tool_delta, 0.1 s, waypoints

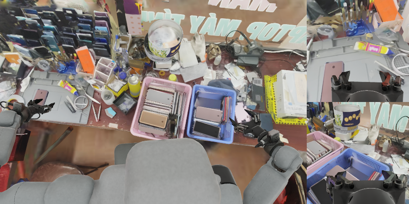R 414 1096 274, -37 58 73, 88 -2 47, 89. L -593 1219 377, 18 78 59, 95 0 -30, 75. Camera 1322, 0 96 29, 100 0 0

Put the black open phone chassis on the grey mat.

L515570499492500509501
